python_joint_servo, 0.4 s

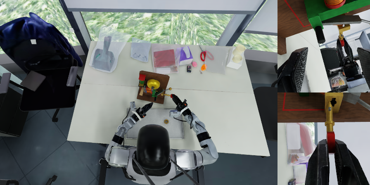R joints -20 -53 18 -3 -39 -19 -5, 353 -132 149, 81 58 -1, 1 0 100, 8. L joints -12 21 -14 -11 -91 24 -6, 307 1 121, 70 -71 9, -28 -16 95, 58. Camera -33 51 1038, 41 2 -91, 4 -100 -1
right.servo_j([-0.350, -0.923, 0.317, -0.051, -0.674, -0.335, -0.088])
right.gripper.move(0.008)
left.servo_j([-0.216, 0.359, -0.238, -0.185, -1.591, 0.412, -0.103])
left.gripper.move(0.058)

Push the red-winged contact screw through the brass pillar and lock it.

right.servo_j([-0.357, -0.921, 0.306, -0.054, -0.671, -0.318, -0.081])
right.gripper.move(0.000)
left.servo_j([-0.215, 0.357, -0.237, -0.185, -1.590, 0.414, -0.103])
left.gripper.move(0.060)
